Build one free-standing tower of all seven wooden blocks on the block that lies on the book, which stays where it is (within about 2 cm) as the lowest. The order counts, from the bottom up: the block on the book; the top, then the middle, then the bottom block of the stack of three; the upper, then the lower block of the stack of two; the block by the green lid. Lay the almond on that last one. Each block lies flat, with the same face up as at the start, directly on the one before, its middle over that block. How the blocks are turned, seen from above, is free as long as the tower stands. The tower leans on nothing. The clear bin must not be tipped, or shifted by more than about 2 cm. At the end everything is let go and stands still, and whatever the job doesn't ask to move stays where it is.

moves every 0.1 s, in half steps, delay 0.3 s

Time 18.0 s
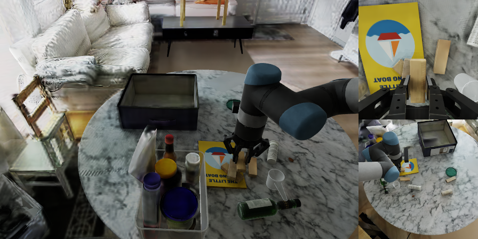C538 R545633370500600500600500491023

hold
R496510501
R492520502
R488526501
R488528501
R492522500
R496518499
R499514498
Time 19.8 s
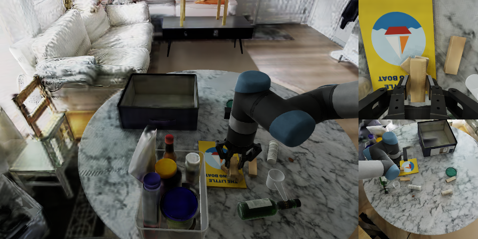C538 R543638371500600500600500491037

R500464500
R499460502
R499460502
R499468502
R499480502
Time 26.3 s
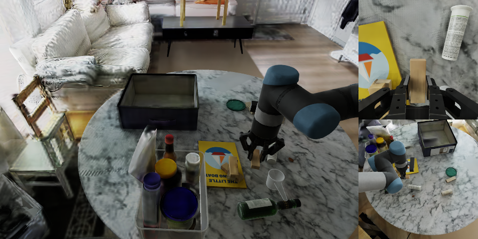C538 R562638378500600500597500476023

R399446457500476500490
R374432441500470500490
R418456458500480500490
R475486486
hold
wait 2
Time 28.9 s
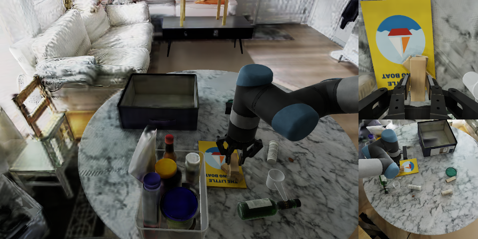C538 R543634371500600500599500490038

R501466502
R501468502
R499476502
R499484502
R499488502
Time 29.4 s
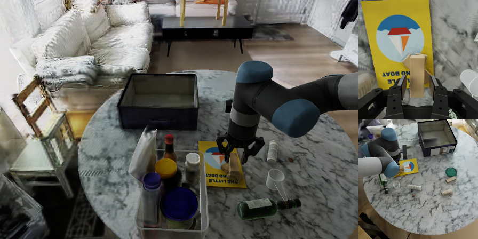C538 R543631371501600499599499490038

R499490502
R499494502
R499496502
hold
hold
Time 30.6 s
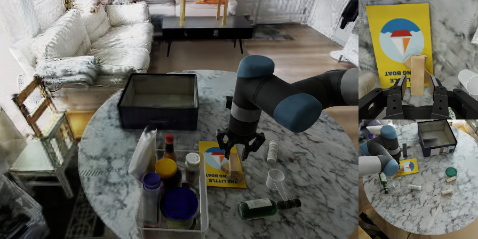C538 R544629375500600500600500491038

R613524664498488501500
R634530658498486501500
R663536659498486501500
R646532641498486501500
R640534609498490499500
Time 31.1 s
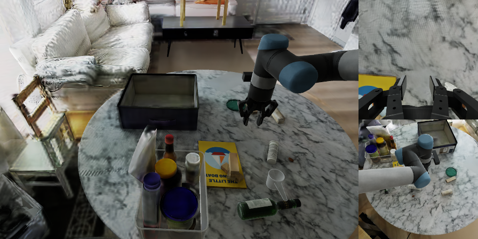C538 R568631416500600500600500503038

R627534588498490499500
R630532589498490501500
R561522535
R519516507
R505514496
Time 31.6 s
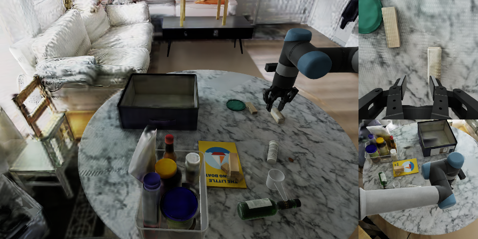C538 R602637446500600500599500513038

R503514497
R503512497
R504512499
R504510499
R502506499
hold
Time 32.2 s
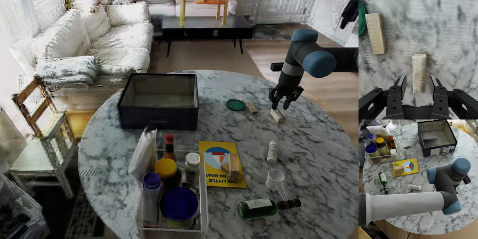C538 R604638447500600500599500514038

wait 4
R500510500
R500516500
R500522500500498500500
R501520498
R501520498
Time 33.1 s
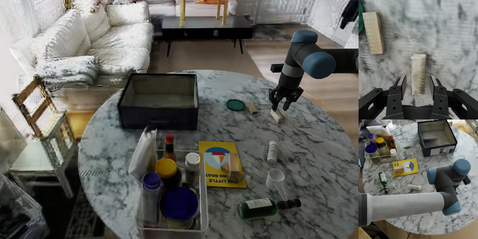C538 R604640447499600500599501514038

R501518498500498500500
R499514498
R499512498
R499510498
R499510498
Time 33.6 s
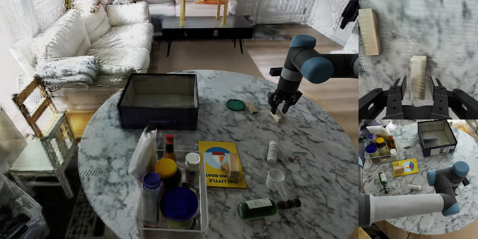C538 R605643447499600500599501515038

R499508498
R499506498
R499504498
hold
hold
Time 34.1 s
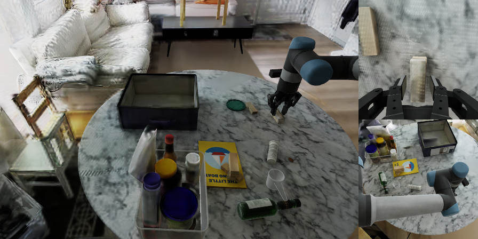C538 R605644447499600500599501515038

R500502500500500500462
R500500500500500500462
R500500500500500500463
R500498500500500500477
R500486500500500500476
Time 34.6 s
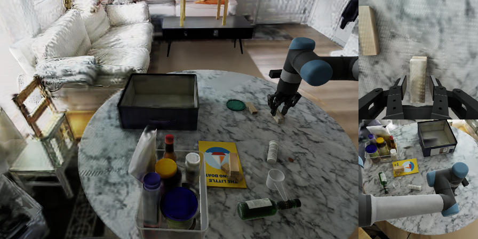C538 R605645446499600500599501515023

R500474500500500500476
R500468500
R501474502
R499480504
R500484506
R500484506
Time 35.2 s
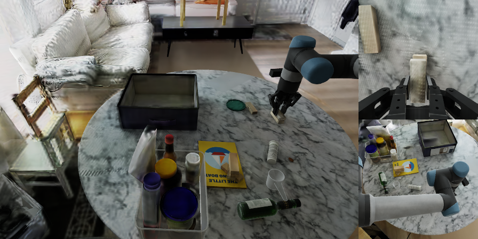C538 R605643446500600499599501515023

R499486504
R499486504
R499488504
R501492502
R501494502
hold
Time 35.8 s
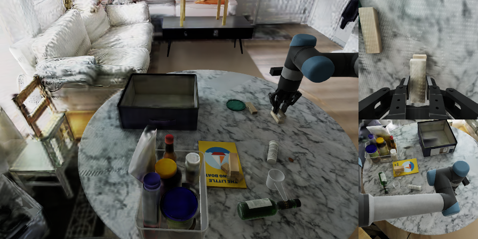C538 R605642446499600499599501515023

hold
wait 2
R480496487
R431484452
R365468400
R312456342
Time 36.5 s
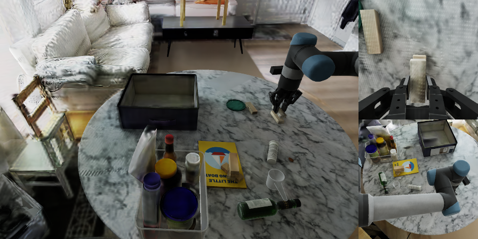C538 R603640445499600500599501515023

R290450294
R363468355
R375472339
R381476315
R361474256
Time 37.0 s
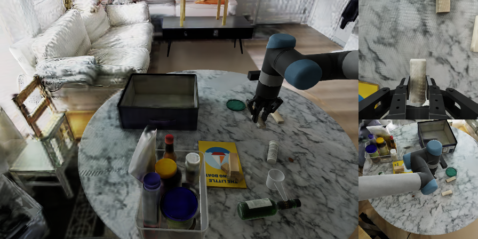C538 R567631412499600500599501515023

R404482298
R445492366
R477498438
R493502483
R499502496
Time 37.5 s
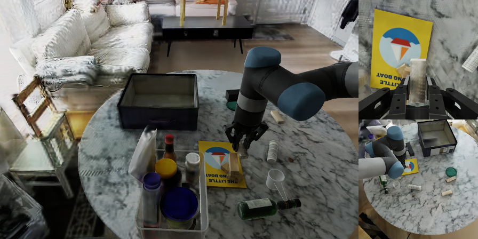C538 R546627374499600500599501515023

R499504496
R499504496
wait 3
R496510499
R491518498
R489522497
R489520497
R493514498
R496512499
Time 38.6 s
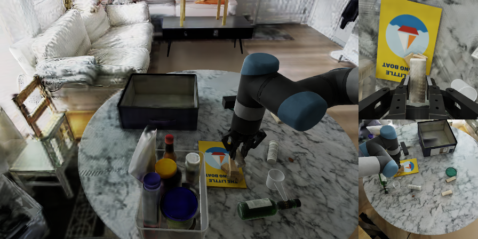C538 R544628371499600500599501515023

R500510500
R500510500
R500508500
R500506500
R500506500
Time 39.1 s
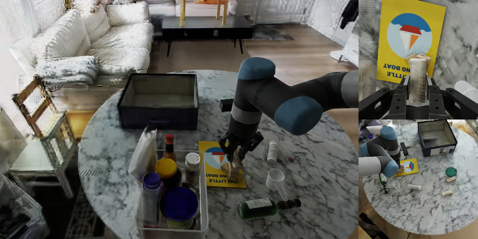C538 R543630371499600500599501515023

R500502500499500498515
R500502500499500498515
R500500500500500500515
R501498502500500500510
R500486500
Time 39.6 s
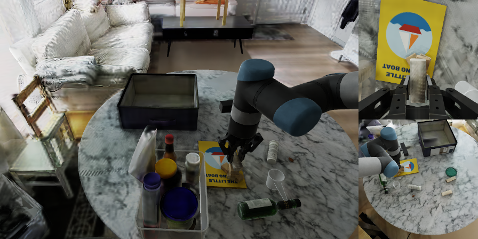C538 R543631371500600500599500515028

R501472502
R500464500
R499460502
R499468502
R499478504
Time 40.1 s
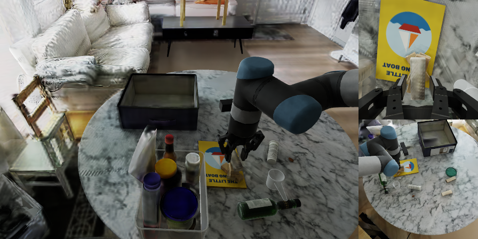C538 R543628371501600499599500515038

R499488502
R499490502
R499490502
R499492502
R501494502
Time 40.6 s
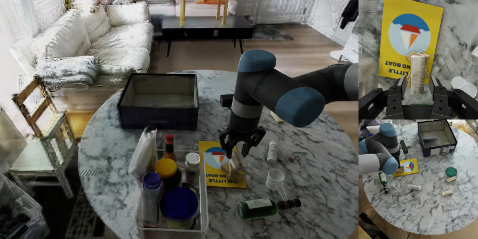C538 R543625371501600499599500515038

hold
hold
hold
hold
R509504525
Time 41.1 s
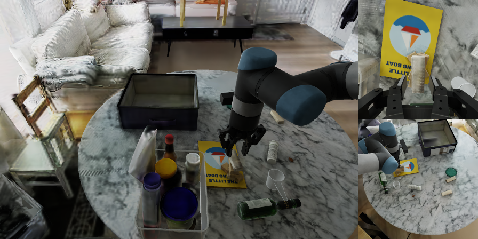C538 R543624371500600500599500515038

R535510590
R579524677
R636542747
R605538672
R636548679
R674560689
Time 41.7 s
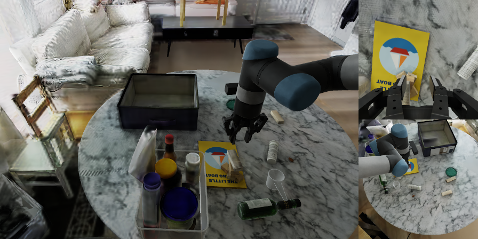C538 R555627397500600500599500515038

R656552669
R657554634
R647552607
R654554607
R572532543
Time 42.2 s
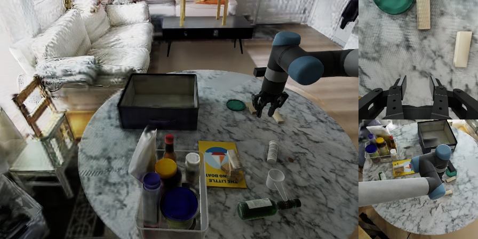C538 R585636433500600500599500516038

R519518507
R501512498
R501512498
R501512498
R501508498
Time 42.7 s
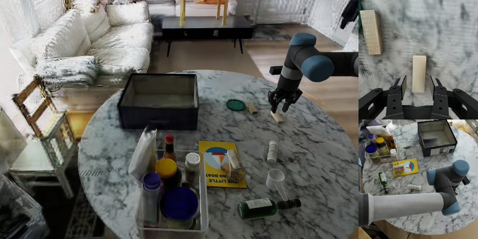C538 R604641447500600500599500515038

R502506499
R502504499
hold
hold
hold
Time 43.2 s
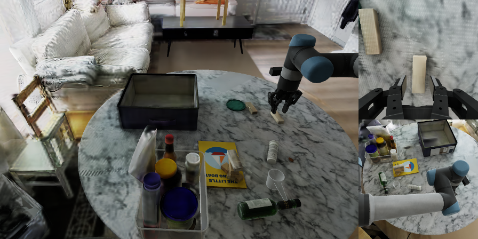C538 R605642446500600500599500515038

R500510500
R500516500500502500500
R500522500500504500500
R502520499
R502518499500504500500
R502516501
R500514500
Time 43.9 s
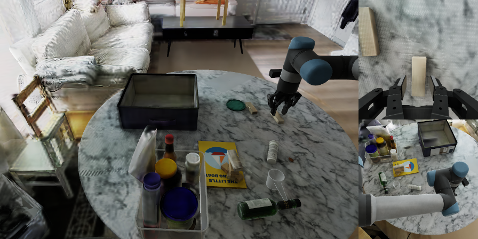C538 R605645447500600500599500514038

R500512500
R500508500
R500508500
R500506500
R500504500
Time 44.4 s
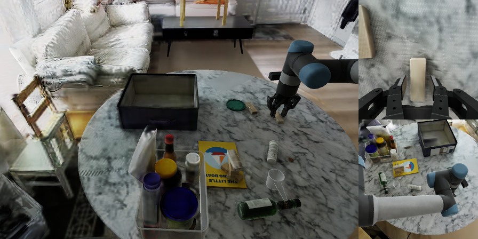C538 R605648447500600500599500513038

R500504500
hold
hold
R500500500500502500462
R500500500500502500462
R500500500500500500462
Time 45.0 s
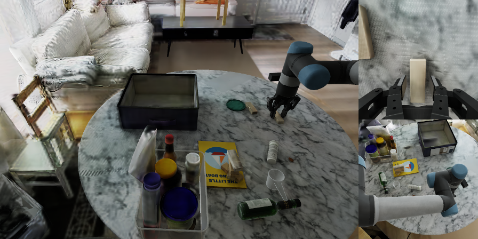C538 R605648447500600500599500513038

R500500500500500500477
R500488500500500500476
R500476500500500500476
R500470500
R499474502
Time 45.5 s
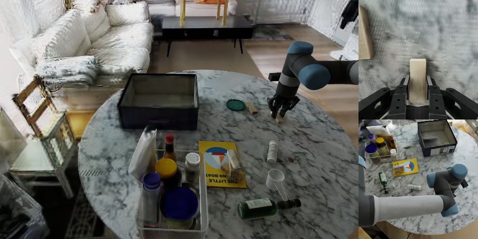C538 R605648447500600500599500512023

R499480504
R499484504
R499484504
R499488504
R499492502
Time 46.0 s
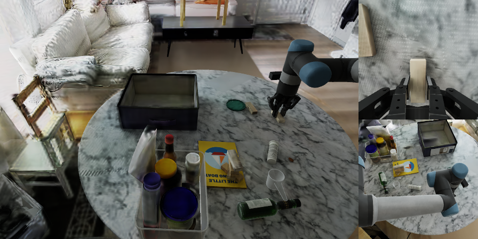C538 R605646446500600499599500512023

R499494502
hold
hold
hold
hold
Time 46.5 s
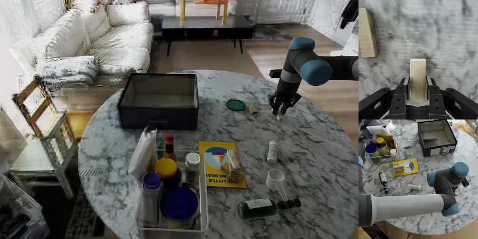C538 R605645447500600500599500512023

R477492484
R416470442
R338444378
R282424309
R349448357
R353448326500498500490
R354450293
